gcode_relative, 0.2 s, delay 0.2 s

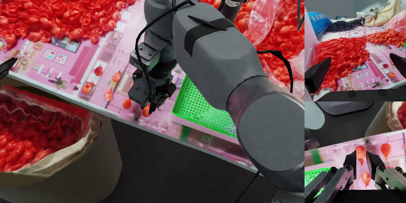R 459 13 34, -28 4 -96, 16 99 0, 20. L 420 320 179, 93 -27 -26, -27 -96 3, 100. Camera 155 -135 959, 33 15 -93, 41 -91 0

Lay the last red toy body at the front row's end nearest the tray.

T1 G91 G1 X1.0 Y-0.8 Z-5.7 A0.1 B-0.1 C0.1 S8.0
